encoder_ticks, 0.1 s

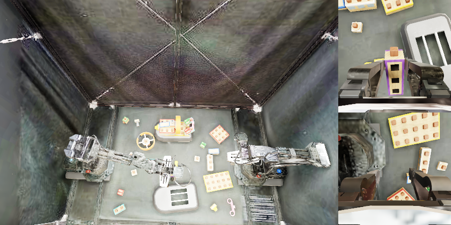R joints -1 -45 45 0 89 89, 2 -334 197, 0 0 -100, 0 100 0, 52. L joints -8 6 18 6 34 -6, -61 -5 142, -2 -52 -85, -99 11 -4, 32. Camera -219 19 1228, 44 2 -90, 3 -100 0
2033,1534,2562,2044,3060,3059,52,1956,2115,2251,2114,2440,1979,32

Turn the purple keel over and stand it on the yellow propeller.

2033,1534,2562,2044,3060,3059,53,1945,2071,2359,2141,2237,1973,0
